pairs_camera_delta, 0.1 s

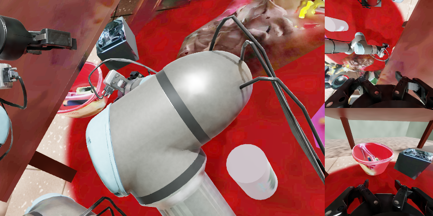R -136 -38 1101, -41 0 91, 48 -85 22, 85. L -216 -126 742, 43 -4 90, -90 3 43, 88. Camera 868, -40 -43 -81

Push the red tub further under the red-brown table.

R: position x=-10 y=+8 z=-2 rotation rx=+0.1 ry=-0.2 rz=-0.1 grip=-1
